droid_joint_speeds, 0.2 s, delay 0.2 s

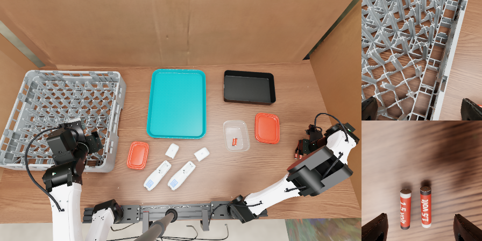R joints -55 127 99 -64 -1 -39, 231 -604 37, -1 -1 -100, -28 -96 1, 52. L joints 16 57 54 -43 1 1, 286 325 227, 65 16 -74, 23 -97 -1, 72. Camera 54 -33 945, 37 0 -93, -4 -100 -1

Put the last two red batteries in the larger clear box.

[0.00, 0.04, -0.03, 0.04, 0.01, -0.01, 0.43, 0.00, 0.00, 0.00, 0.00, 0.00, 0.00, 0.23]
